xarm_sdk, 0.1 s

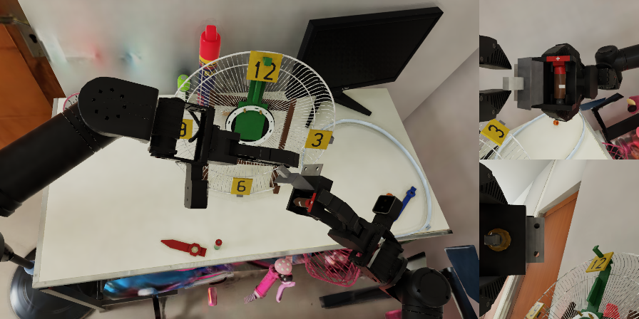R 376 -265 299, 52 74 43, 43 21 -88, 84. L 430 -231 340, -9 -96 -28, 44 22 -87, 27. Camera 158 -11 893, 44 -20 -87, -15 -98 14
right.set_servo_cartesian([376.1, -265.4, 298.7, -63.6, -12.1, -41.2])
right.set_gripper_position(663)
left.set_servo_cartesian([430.1, -231.1, 339.9, -107.9, 23.4, 167.3])
left.set_gripper_position(213)

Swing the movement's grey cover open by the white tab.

right.set_servo_cartesian([377.0, -266.5, 300.7, -63.4, -12.2, -41.3])
right.set_gripper_position(343)
left.set_servo_cartesian([431.4, -228.3, 339.1, -108.2, 23.4, 167.4])
left.set_gripper_position(219)
